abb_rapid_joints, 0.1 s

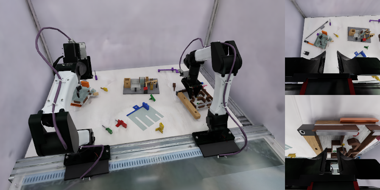R joints 1 103 69 -56 0 -8, 282 -306 53, 0 0 -100, 16 -99 0, 33. L joints -3 49 54 -32 0 0, 288 289 267, 89 -5 -45, -5 -100 0, 40. Camera -472 137 727, 76 -14 -63, -17 -98 0
T_ROB_R: MoveAbsJ [1.1,102.9,68.9,-55.6,0.0,-8.3], vmax, fine, tool0;
T_ROB_R: g_MoveTo 32.8;
T_ROB_L: MoveAbsJ [-3.3,49.0,54.3,-31.6,-0.1,-0.4], vmax, fine, tool0;
T_ROB_L: g_MoveTo 39.6;

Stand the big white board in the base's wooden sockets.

T_ROB_R: MoveAbsJ [0.8,102.7,66.9,-53.6,0.1,-8.2], vmax, fine, tool0;
T_ROB_R: g_MoveTo 32.3;
T_ROB_L: g_MoveTo 40.1;
